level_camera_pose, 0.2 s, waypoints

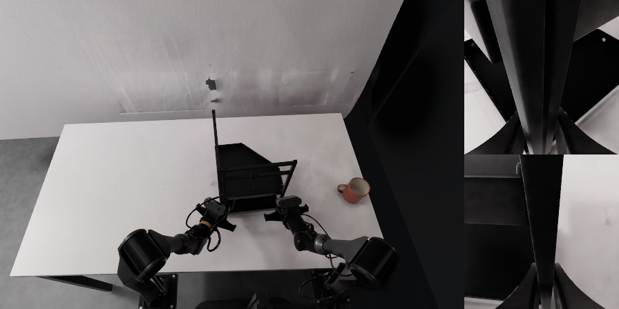R 163 974 392, -20 51 84, 97 2 23, 11. L -49 978 371, 44 52 74, 85 1 -52, 23. Camera 1062, -2 85 53, 100 2 0
R541744348480551584597502523011 L488745343544552574585501448023

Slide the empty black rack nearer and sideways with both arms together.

R534744343482551584598499521006 L480745339546552572585500447018
